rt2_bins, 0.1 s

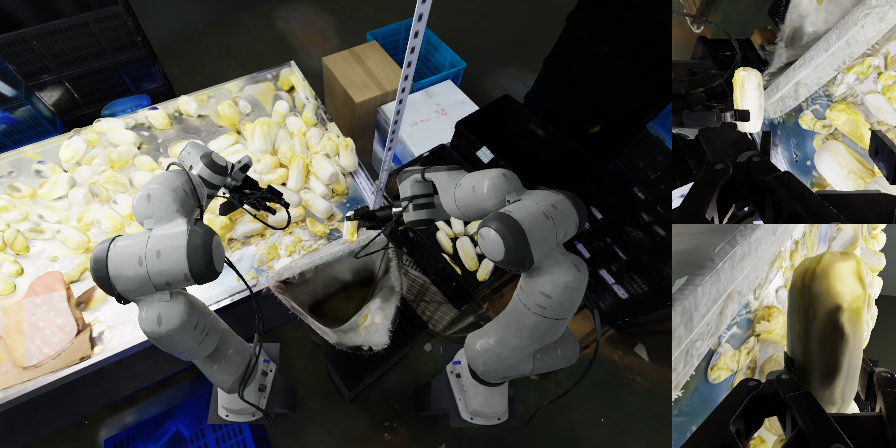R 467 26 126, 10 89 -45, -1 46 89, 46. L 456 257 225, -15 -70 -69, 15 68 -72, 75. Camera -174 44 1228, 50 3 -87, 1 -100 -3

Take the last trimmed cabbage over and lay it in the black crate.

0 127 117 127 122 127 133 238 129 127 128 128 128 128 40
